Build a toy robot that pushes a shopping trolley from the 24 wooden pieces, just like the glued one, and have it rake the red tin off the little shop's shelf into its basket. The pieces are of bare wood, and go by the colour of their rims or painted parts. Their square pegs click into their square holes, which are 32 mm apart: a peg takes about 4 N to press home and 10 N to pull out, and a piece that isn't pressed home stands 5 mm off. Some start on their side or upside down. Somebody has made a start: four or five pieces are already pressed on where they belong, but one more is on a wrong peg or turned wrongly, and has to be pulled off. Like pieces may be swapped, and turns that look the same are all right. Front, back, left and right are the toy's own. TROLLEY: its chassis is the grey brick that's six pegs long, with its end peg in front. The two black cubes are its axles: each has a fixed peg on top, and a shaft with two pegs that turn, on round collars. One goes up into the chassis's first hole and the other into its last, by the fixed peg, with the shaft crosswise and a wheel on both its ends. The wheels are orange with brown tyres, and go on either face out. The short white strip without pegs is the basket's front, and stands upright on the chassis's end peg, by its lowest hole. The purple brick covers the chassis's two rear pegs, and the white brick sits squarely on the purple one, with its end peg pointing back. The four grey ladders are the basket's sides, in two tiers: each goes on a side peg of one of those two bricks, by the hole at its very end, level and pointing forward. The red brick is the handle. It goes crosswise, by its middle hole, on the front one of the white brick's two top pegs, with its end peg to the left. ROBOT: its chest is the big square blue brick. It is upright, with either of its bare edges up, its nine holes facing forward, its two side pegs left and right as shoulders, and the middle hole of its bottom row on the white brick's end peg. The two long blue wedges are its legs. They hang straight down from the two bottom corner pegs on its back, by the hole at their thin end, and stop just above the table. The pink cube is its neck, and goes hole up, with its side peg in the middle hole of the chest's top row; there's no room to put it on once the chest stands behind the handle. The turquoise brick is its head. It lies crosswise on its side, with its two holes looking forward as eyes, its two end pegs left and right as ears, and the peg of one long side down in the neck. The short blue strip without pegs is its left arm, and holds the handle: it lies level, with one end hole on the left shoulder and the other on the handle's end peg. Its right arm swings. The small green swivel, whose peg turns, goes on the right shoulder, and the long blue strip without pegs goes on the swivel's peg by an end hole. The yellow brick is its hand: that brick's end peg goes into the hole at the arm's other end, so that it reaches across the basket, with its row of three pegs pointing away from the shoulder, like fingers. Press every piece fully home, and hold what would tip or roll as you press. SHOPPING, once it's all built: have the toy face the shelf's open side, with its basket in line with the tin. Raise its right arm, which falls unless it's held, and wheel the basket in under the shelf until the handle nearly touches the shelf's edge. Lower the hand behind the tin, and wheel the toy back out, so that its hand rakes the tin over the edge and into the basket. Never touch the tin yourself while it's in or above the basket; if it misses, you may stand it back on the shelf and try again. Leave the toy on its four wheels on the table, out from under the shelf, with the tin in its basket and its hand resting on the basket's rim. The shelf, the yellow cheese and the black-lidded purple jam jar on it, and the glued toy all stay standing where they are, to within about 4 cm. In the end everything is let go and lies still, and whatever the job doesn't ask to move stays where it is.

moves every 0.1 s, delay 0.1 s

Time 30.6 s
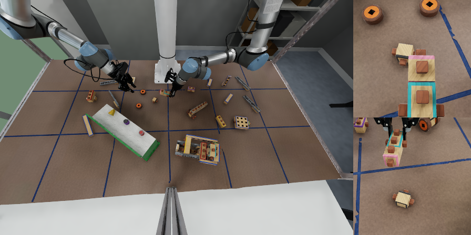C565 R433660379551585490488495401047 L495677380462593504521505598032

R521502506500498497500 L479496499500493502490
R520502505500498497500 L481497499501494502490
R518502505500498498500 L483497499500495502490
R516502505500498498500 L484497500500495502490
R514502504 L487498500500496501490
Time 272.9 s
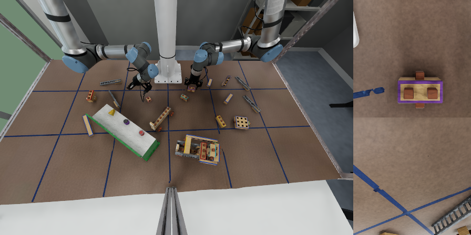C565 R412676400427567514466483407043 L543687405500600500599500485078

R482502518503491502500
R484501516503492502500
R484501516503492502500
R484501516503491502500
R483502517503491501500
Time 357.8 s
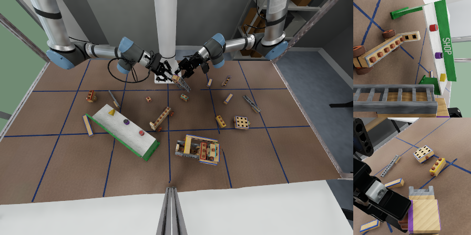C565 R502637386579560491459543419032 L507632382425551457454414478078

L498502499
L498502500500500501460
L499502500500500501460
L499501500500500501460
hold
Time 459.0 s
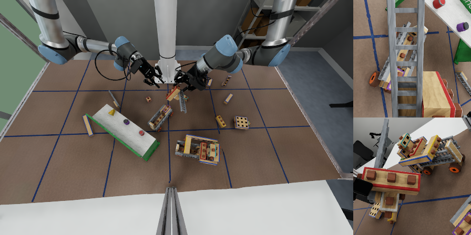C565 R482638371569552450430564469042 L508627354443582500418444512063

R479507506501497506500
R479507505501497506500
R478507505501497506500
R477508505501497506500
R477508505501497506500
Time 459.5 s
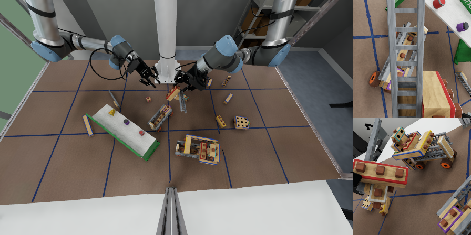C565 R475641373567557453427560467042 L508627354443582500418444512063

R477508505501497506500
R477508505501497506500
R479507505501497506500
R479507505501497506500
R479508505501497506500
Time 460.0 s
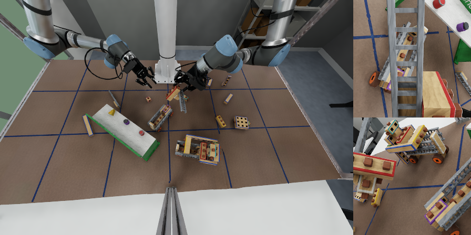C565 R469643374565561455424555466042 L508627354443582500418444512063

R478508505501497506500
R477509505501497506500
R477509505501497506500
R477509505501497506500
R477509504500497506500
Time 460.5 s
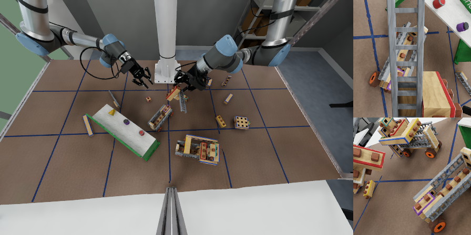C565 R462646376563566458422551464042 L508627354443582500418444512063

R479508504500497505500
R479508504500497505500
R479508504501497505500
R479508504501497505500
R478508504501497505500
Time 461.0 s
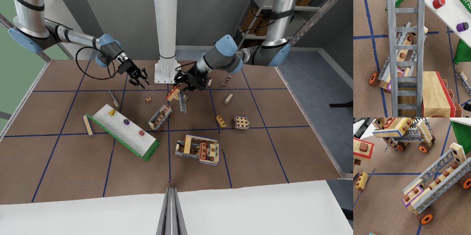C565 R456649377560569460420547462042 L508627354443582500418444512063

R478508504501497505500
R477509505501497506500
R477509505501497506500
R479508504501498505500
R479508504500498505500
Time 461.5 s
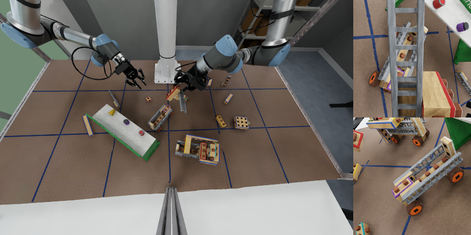C565 R449652378557573463419543460042 L508627354443582500418444512063

R479508504500498505500
R478509504500497505500
R478509504501497505500
R478509504501497505500
R478509504501497505500
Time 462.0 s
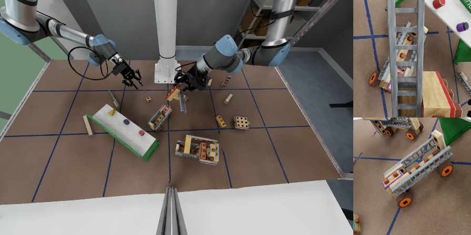C565 R442655379554576464418539458042 L508627354443582500418444512063

R478509504501497506500
R479508504501498505500
R479508504501498505500
R479509504501498505500
R478509504500498505500
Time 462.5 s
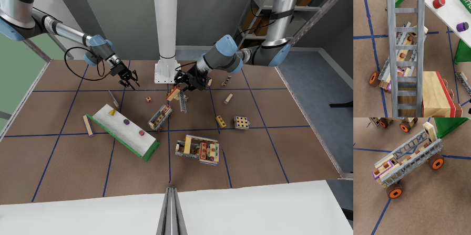C565 R436657381551579466417535456042 L508627354443582500418444512063

R478509504500497505500
R477509504500497505500
R478509505501497505500
R478509505501497505500
R479508504501498505500
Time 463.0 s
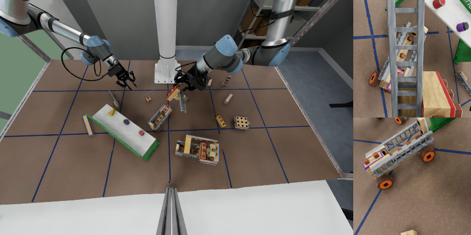C565 R429660382547582468416530454042 L508627354443582500418444512063

R479508504501498505500
R479508504501498505500
R478509504501498505500
R478509504500497505500
R478510504500497505500
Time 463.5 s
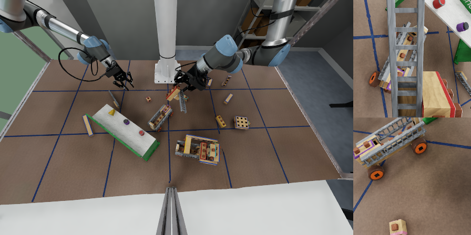C565 R423663383544585470416526453042 L508627354443582500418444512063

R477510504500497505500
R477510504501498505500
R479510504501498504500
R479510504501498504500
R479510504501498504500
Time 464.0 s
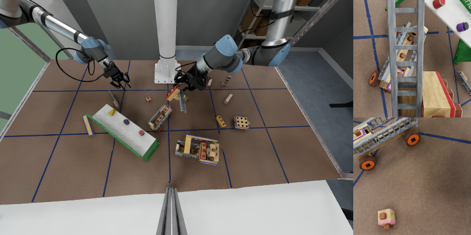C565 R416666384540587472416523451042 L508627354443582500418444512063

R478510504501498505500
R477510504501498505500
R477510504500498505500
R476511504500498505500
R476511504500497505500
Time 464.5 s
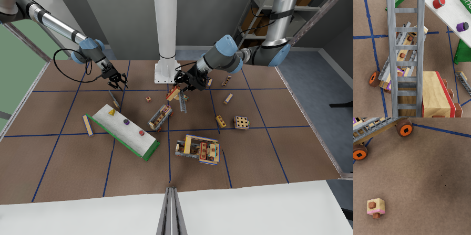C565 R410669385537589473416519449042 L508627354443582500418444512063

R479510504501497504500
R479510504501497504500
R479510504501498504500
R478510504501498504500
R477510504501498504500
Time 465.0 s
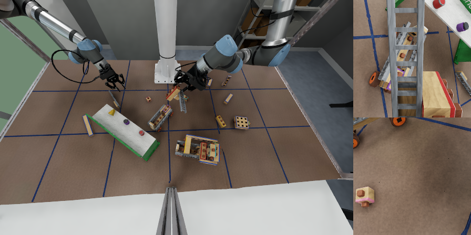C565 R404672387533591475417516447042 L508627354443582500418444512063

R477510504501498504500
R476510504500498505500
R476510504500498505500
R478509504500498504500
R479510504500498504500
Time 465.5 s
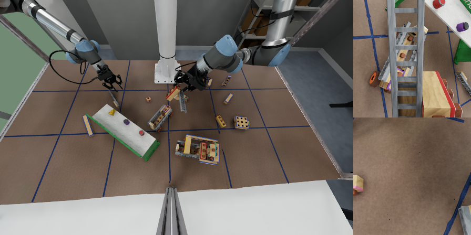C565 R397675388530592476417512446042 L508627354443582500418444512063

R479510505501498504500
R478510505501498504500
R477510505501498504500
R477510505501498504500
R477510505501498504500
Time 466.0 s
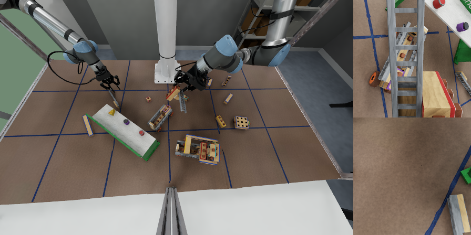C565 R390678389526594477418509444042 L508627354443582500418444512063

R477510505501498504500
R479510504501498504500
R479509504500498504500
R478509505500498504500
R478509505500498503500
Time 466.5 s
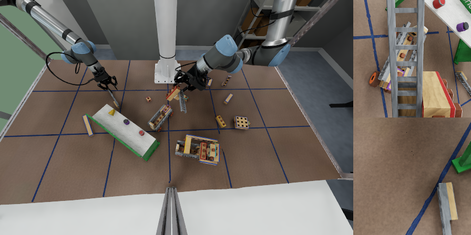C565 R384680390523595478418506443042 L508627354443582500418444512063

R478510505500498503500
R479509505501498503500
R480509504501498503500
R481508504501499503500
R483507504501499503500
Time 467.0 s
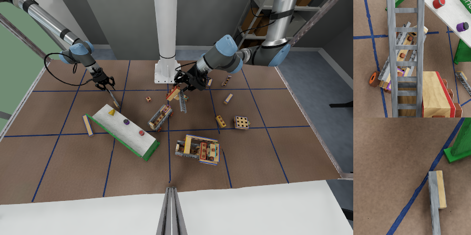C565 R378683391521596479419504441042 L508627354443582500418444512063

R484506503
R487505503
R489505503
R490504503500499501500
R490504503
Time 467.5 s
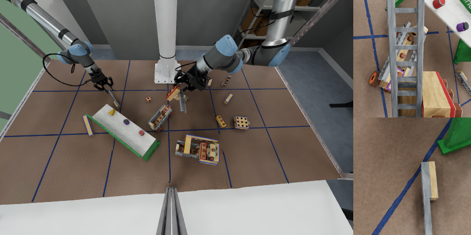C565 R374685392519596479419503441042 L508627354443582500418444512063

R491504502500499502500
R491504502
R492504502
R493503502
R493503502
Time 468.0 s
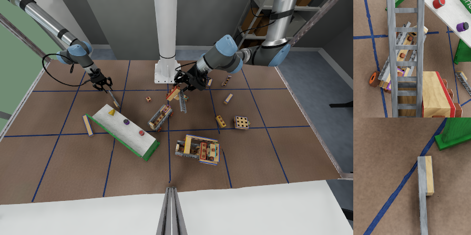C565 R371686393518596479420502441042 L508627354443582500418444512063

R494502502
R495502502
R495502502500499501500
R495502502
R495502501
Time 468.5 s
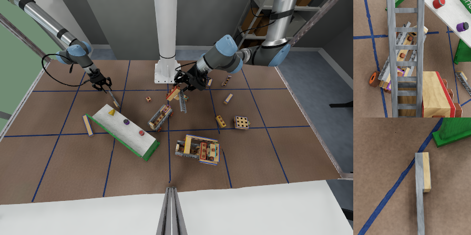C565 R370686393517596479420501440042 L508627354443582500418444512063

R496502501
R496502501
R496502501
R496502501
R495502502
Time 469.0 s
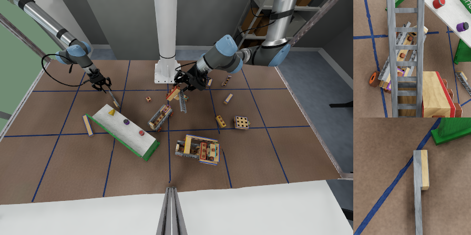C565 R369687393517596479420501440042 L508627354443582500418444512063

R495502502
R496502502500499501500
R497501501
R498501501
hold
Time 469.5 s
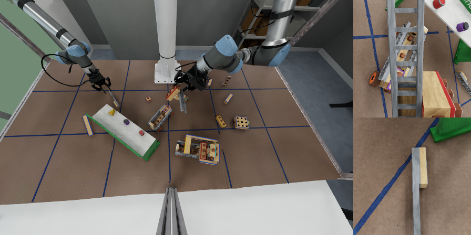C565 R368687394517596479420501440042 L508627354443582500418444512063

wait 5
R504501495
R508502490
R512503486
R514504483
R513504483
